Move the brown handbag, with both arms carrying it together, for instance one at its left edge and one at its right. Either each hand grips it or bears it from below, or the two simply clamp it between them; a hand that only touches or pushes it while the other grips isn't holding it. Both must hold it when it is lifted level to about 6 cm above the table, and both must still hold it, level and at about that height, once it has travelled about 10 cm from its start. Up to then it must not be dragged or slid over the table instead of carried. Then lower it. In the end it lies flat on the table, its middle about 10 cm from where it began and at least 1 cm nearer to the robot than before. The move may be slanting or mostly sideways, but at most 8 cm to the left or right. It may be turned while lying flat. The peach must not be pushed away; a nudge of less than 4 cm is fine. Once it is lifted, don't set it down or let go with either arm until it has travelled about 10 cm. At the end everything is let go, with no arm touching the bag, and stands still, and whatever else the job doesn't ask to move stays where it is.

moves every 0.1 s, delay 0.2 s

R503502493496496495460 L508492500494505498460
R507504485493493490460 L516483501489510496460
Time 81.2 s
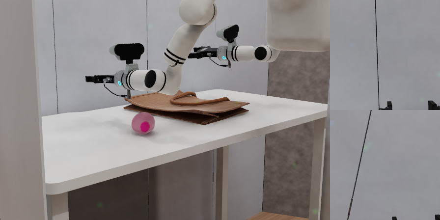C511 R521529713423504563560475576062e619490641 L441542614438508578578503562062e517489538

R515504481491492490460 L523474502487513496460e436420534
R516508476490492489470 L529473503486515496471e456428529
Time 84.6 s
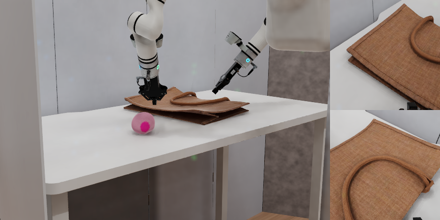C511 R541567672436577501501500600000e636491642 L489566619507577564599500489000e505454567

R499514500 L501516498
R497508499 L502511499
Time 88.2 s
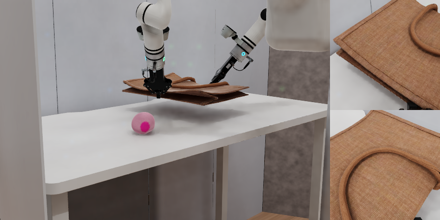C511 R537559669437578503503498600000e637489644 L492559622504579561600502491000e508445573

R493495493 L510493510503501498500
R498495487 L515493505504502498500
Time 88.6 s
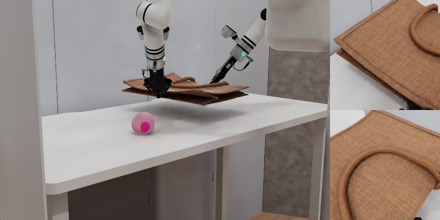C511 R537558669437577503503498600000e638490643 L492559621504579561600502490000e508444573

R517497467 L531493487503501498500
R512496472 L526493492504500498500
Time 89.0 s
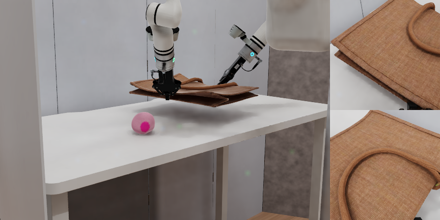C511 R545559661437578503503498600000e646492637 L500559613504579561599502490000e508443574

R512497471 L527495490503500498500
R506496477498499502500 L522495496504500497500
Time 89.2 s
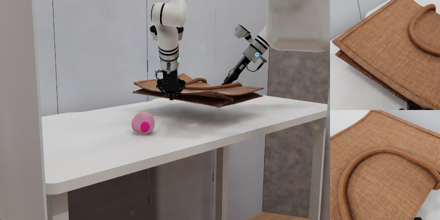C511 R550559656437578503503498600000e651492634 L505559609505579561599502490000e508444574

R505496479 L520495498504501497500
R500503483498499502500 L516503502503501498500
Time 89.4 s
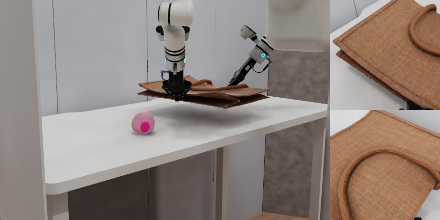C511 R553559653437578503503498600000e654493630 L507559606504579562600502490000e508445574

R495509489498499502500 L511509507503501498500
R493514492498500502500 L509514509503501498500
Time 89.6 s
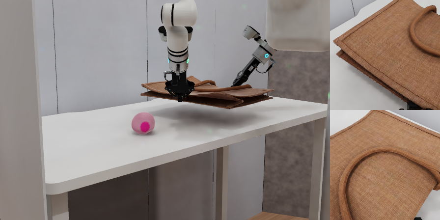C511 R555560651438578503502498600000e655493629 L509560604505579561600502490000e508447573

R492515491498500503500 L509515508503501498500
R492512490498500503500e497501502 L509513507503501498500
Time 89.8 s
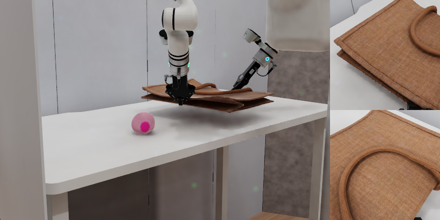C511 R555564651438578503502498600000e655493628 L509564605505578562600502490000e509450572

R492509491497500502500e497500504 L509509508503501498500
R492505492498499502500 L510506509503501498500
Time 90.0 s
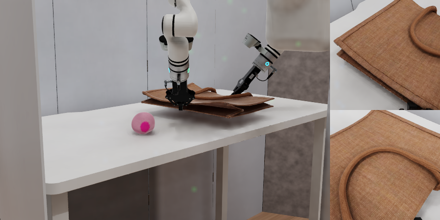C511 R555568651437578504503498600000e655493628 L509567604505578562600502490000e509453571

R492503492 L509504509503501498500
R491503491498499502500 L509503508
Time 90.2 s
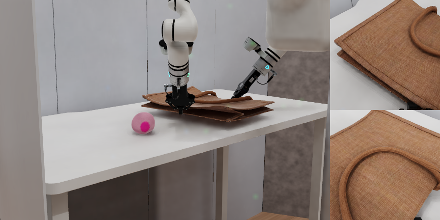C511 R555570651438578503503498600000e654493628 L509570604505578562599502490000e509455571

R491502491498499502500 L509503508
R491502491498499503500 L509503508
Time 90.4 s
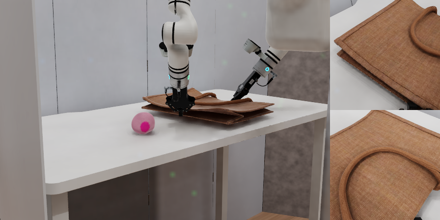C511 R555572651438578503503498600000e654493629 L509571604505578562600501490000e509457570

R491502491498499503500 L508503508
R491499491 L508500508502501498500
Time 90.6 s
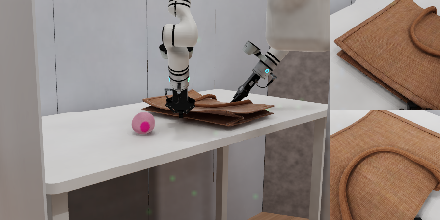C511 R555573651437578503502498600000e654493629 L509573604505578562600501490000e509458570

R492497491 L509497508503501499500
R493497490 L509495508503501499500
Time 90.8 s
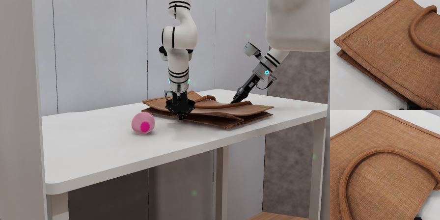C511 R554573652437577503503498600000e653493629 L509574604505579562600501491000e509459569

R494497490 L509495509503501498500
R494497490 L509494510503501498500
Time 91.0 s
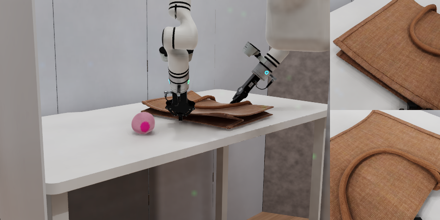C511 R554573651437577503502498600000e653493629 L509574604504579562600502491000e509459569

R494498491 L509494510503501498500
R494498491 L509494510503502498500
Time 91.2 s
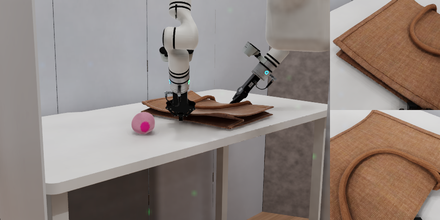C511 R554573651437577503503498600000e653493629 L509574604504579562600501491000e509459569

R494497490 L508494510503502499500
R497497496 L504494505503502499500
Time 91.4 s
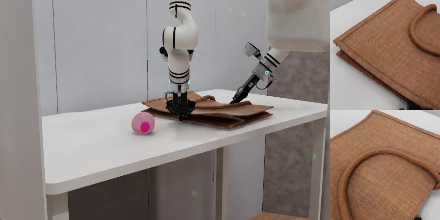C511 R554573652436577503503498600000e653493629 L510574604505579561600501491000e509459569

R500498501 L500494500503501498500
R504497506 L495494496503501499500
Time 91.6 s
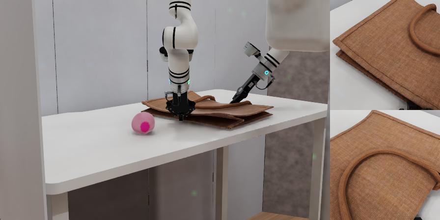C511 R554573651436577502502499600000e653493630 L510574604505579561600501490000e509459569

R508496510 L491495492
R510484512 L489484490
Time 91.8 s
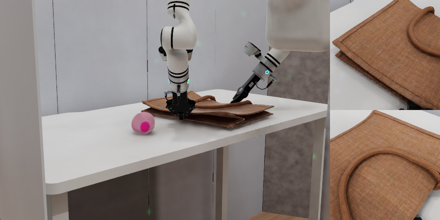C511 R555573651436576500501501600000e654492631 L509572603507577563599500489000e508459568

R510471512 L489471490
R507459510 L491459494
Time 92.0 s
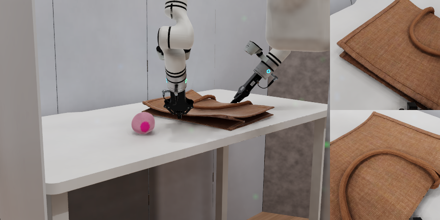C511 R557570653436577500502501600000e656491633 L508570601507577563599500489000e506457567

R506454508 L493453496
R503471505 L496470500
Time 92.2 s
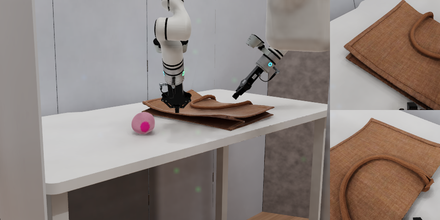C511 R558562655436577500502501600000e659488634 L506562599507577563599500489000e504450568

R502492503 L498490502
R502501501
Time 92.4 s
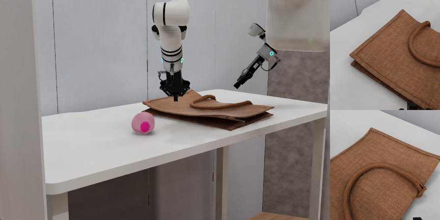C511 R558555656435576501501500600000e661487636 L505555599507577564599500489000e504445569

hold
hold
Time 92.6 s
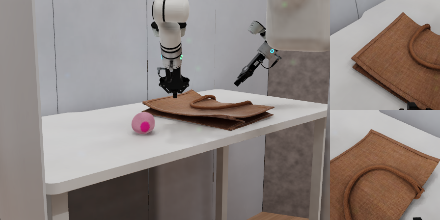C511 R559555656435576501501500600000e661486636 L505555599507577564599500489000e504444569

R500500501500501500540 L500499500500500500540
R500500501500501500540 L499500500500500500540
R500500500500500500540 L499500500500500500540
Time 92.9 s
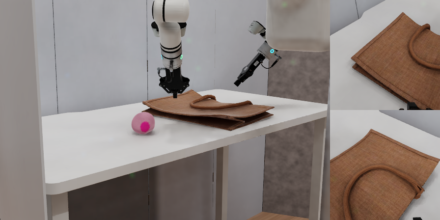C511 R559555656436576501502500600005e662486636 L505555599507577564599500489005e504444569

R499500500500500500532 L500500500500500500532
R499500500500500500520 L500500500500499500519
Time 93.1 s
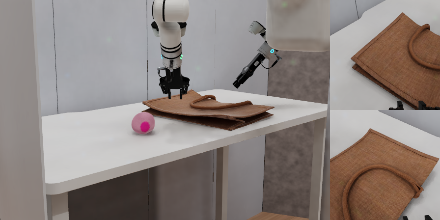C511 R559555657436577501502500600042e662486636 L505555599507577564599500489043e504444569

R500500500500500500509 L500500500500499500508
R500500500
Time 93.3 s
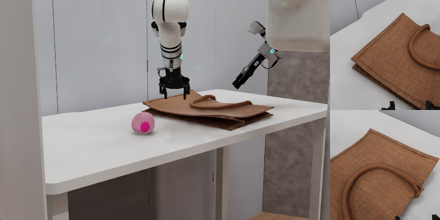C511 R559555657436577501502500600060e661486636 L505555599506577564599500489060e504444569

hold
hold
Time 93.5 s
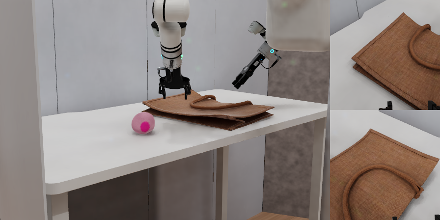C511 R559555657436577501502500600061e661486636 L505555599506577564599500490061e504444569

hold
hold
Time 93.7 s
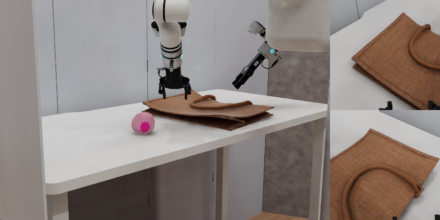C511 R559555657436577501502500600061e661486636 L505555599506577564599500490061e504444569

hold
hold
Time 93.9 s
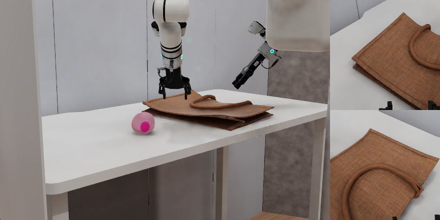C511 R559555657436577501502500600061e661486636 L505555599506577564599500490061e504444569

hold
hold
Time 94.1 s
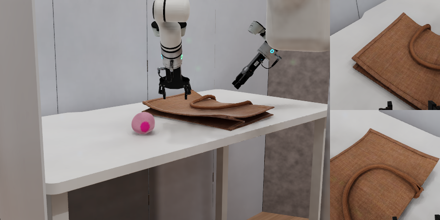C511 R559555657436577501502500600061e661486636 L505555599506577564599500490061e504444569

hold
hold
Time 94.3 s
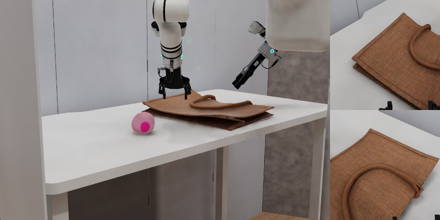C511 R559555657436577501502500600061e661486636 L505555599506577564599500490061e504444569

hold
hold
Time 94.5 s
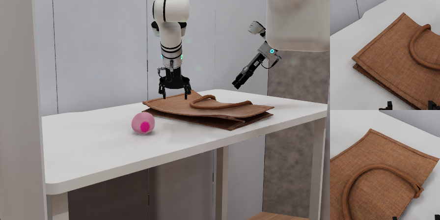C511 R559555657436577501502500600061e661486636 L505555599506577564599500490061e504444569

hold
hold
